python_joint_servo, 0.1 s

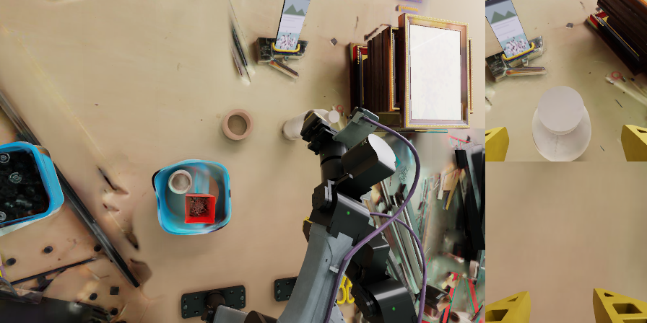R joints 7 69 57 -54 1 2, 271 -123 155, 40 2 -91, 7 -100 1, 38. L joints -27 118 113 -32 -1 0, 519 -116 241, 71 -35 -61, -45 -89 0, 73. Camera 442 216 723, -1 -23 -97, -2 -97 23
right.servo_j([0.122, 1.202, 0.994, -0.947, 0.023, 0.036])
right.gripper.move(0.038)
left.servo_j([-0.476, 2.064, 1.968, -0.563, -0.012, -0.008])
left.gripper.move(0.073)

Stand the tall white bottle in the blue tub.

right.gripper.move(0.037)
left.servo_j([-0.480, 2.141, 2.058, -0.554, -0.021, -0.012])
